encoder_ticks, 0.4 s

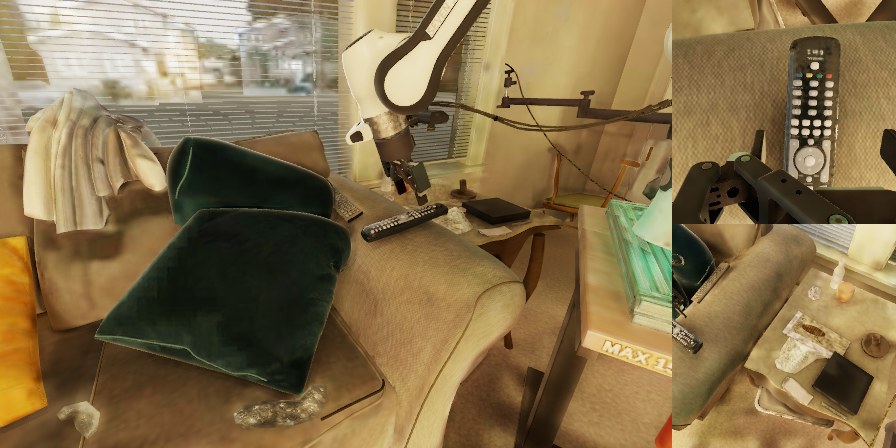R joints 57 36 -40 -120 11 127 -43, 473 100 200, -26 -30 -92, -81 59 3, 85. Camera 224 786 462, 51 -75 -42, -83 -56 0
2693,2458,1593,679,2172,3491,1553,85

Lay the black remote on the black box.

2694,2536,1606,778,2167,3430,1600,84
